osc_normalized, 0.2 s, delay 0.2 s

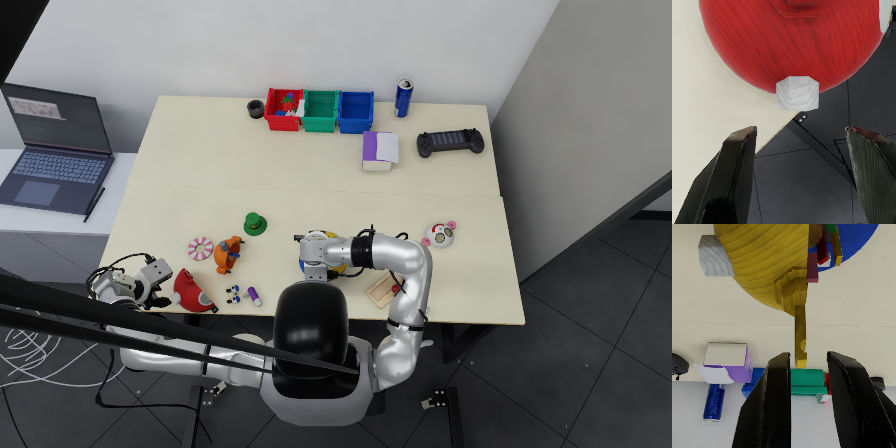R 296 16 197, 51 -2 -86, 2 100 -1, 19. L 184 414 105, 18 -20 -96, -73 -69 1, 45. Camera -110 -47 1058, 47 3 -88, 2 -100 -2

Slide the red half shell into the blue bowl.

[0.000, 0.000, 0.000, 0.000, 0.000, 0.000, 0.56, 0.002, -0.009, -0.053, -0.003, 0.002, -0.001, -0.05]
